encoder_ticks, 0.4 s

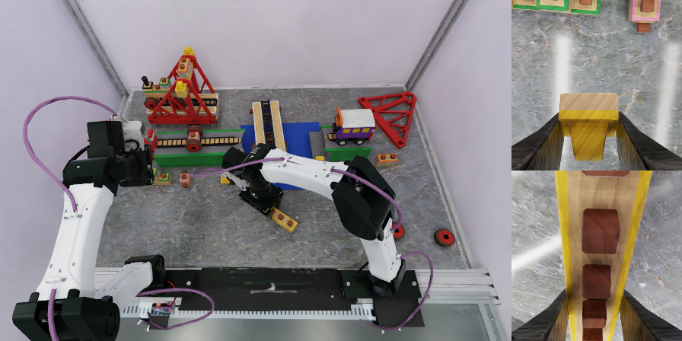R joints 55 119 92 -64 0 3, 197 -13 56, -1 -1 -100, 80 -60 0, 31. L joints 5 60 59 -54 1 2, 247 327 186, 58 4 -81, 5 -100 -1, 31. Camera -110 4 850, 49 3 -87, 1 -100 -3
2677,3403,3096,1317,2050,2078,31,2110,2729,2723,1438,2059,2071,31

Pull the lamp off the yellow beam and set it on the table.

2697,3444,3147,1316,2049,1831,18,2115,2744,2747,1480,2064,2066,17
